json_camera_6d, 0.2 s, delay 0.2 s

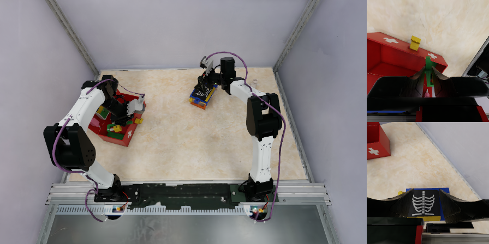R 85 -215 967, -77 -23 59, 52 -76 39, 73. L -277 3 854, 34 46 82, 14 84 -53, 20. Camera 862, -3 -48 -88
{"right": {"position": [0.085, -0.215, 0.967], "rotation": [-0.359, -0.606, -0.710, 0.521, -0.761, 0.386], "gripper": 0.073}, "left": {"position": [-0.277, 0.003, 0.854], "rotation": [0.928, -0.298, -0.224, 0.143, 0.839, -0.525], "gripper": 0.020}}

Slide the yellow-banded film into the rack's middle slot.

{"right": {"position": [0.078, -0.211, 0.961], "rotation": [-0.358, -0.602, -0.714, 0.490, -0.772, 0.405], "gripper": 0.073}, "left": {"position": [-0.296, -0.001, 0.868], "rotation": [0.939, -0.277, -0.204, 0.145, 0.857, -0.495], "gripper": 0.000}}
